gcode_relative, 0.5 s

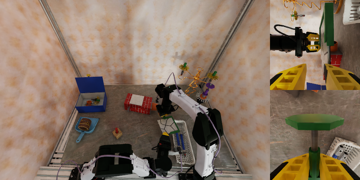R 345 -145 128, 1 -1 -100, 28 -96 1, 14. L 195 -131 148, 97 -23 0, 0 -1 -100, 28. Camera -86 24 823, 69 3 -72, 4 -100 -1

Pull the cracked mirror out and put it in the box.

T1 G91 G1 X1.7 Y-1.7 Z0.1 A0.0 B0.0 C0.0 S0.0
T2 G91 G1 X4.5 Y-1.0 Z0.4 A-0.1 B-0.2 C0.0 S28.1
